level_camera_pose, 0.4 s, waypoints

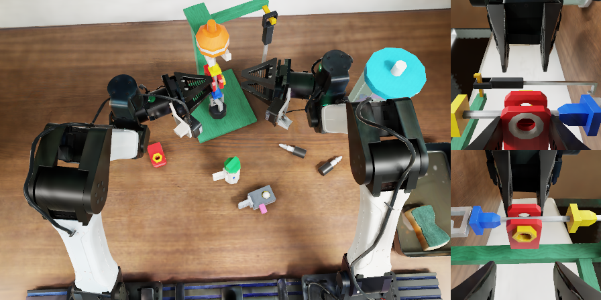R 37 715 446, -99 -1 12, 1 -100 2, 43. L -48 716 434, 92 1 39, 0 100 -2, 34. Camera 890, -1 93 36, 100 1 0
R509679361401499512501400502043 L488679358592501539500600498034

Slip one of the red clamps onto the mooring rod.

R509679361401499512501400501042 L488679358592500539500600499000
